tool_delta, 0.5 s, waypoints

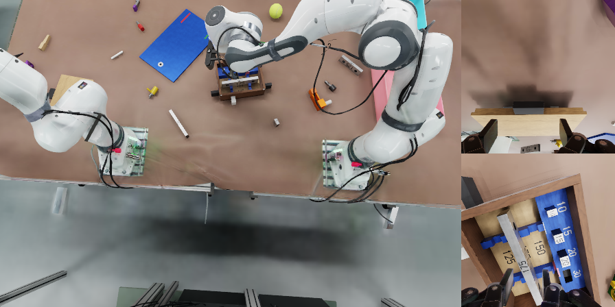R 34 931 582, 23 97 5, 15 -9 99, 35. L -882 949 522, 69 71 -14, 19 0 98, 73. Camera 1035, 0 98 22, 100 0 0

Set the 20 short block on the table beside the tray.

R494531502508510574499 L500500500500500500501
